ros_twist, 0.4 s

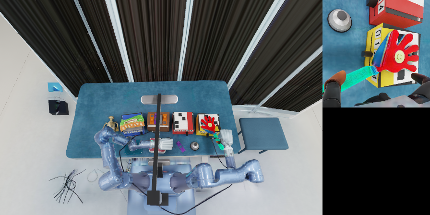R 319 -410 180, 44 30 -85, 89 0 46, 102, tips -1 74 136, -7 165 134, -13 79 74, -29 84 66, -47 88 59. L 276 -37 77, 21 10 -97, -9 -99 -12, 33, tips -1 99 116, 14 131 135, 23 76 91, 36 81 75, 55 88 71. Camera -86 -26 1383, 46 1 -89, -1 -100 -2

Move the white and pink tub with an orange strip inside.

right_twist: {linear: {x: 0.000, y: 0.000, z: 0.000}, angular: {x: 0.00, y: 0.00, z: 0.00}}
right_gripper: {position: 0.102}
right_thumb: {thumb_x: 0.000, thumb_y: 0.000, thumb_z: 0.000}
right_index: {index_x: 0.000, index_y: 0.000, index_z: 0.000}
right_middle: {middle_x: 0.000, middle_y: 0.000, middle_z: 0.000}
right_ring: {ring_x: 0.000, ring_y: 0.000, ring_z: 0.000}
right_little: {little_x: 0.000, little_y: 0.000, little_z: 0.000}
left_twist: {linear: {x: 0.002, y: -0.001, z: -0.057}, angular: {x: 0.00, y: 0.00, z: 0.00}}
left_gripper: {position: 0.031}
left_thumb: {thumb_x: 0.000, thumb_y: 0.000, thumb_z: 0.000}
left_index: {index_x: 0.000, index_y: 0.000, index_z: 0.000}
left_middle: {middle_x: 0.000, middle_y: 0.000, middle_z: 0.000}
left_ring: {ring_x: 0.000, ring_y: 0.000, ring_z: 0.000}
left_little: {little_x: 0.000, little_y: 0.000, little_z: 0.000}
